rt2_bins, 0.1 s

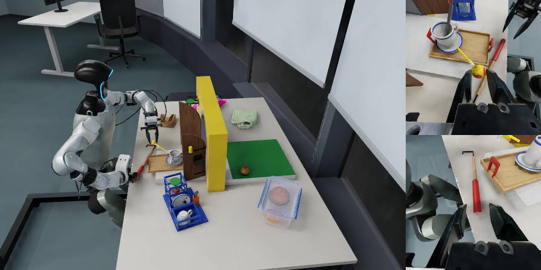R 136 -138 49, 28 78 -56, 95 -32 2, 37. L 220 31 97, 10 -71 -69, -98 -19 5, 24. Camera 367 -1108 909, 6 82 -57, 100 -8 0

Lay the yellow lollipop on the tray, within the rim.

0 128 128 128 128 128 128 139 130 122 129 128 128 122 255
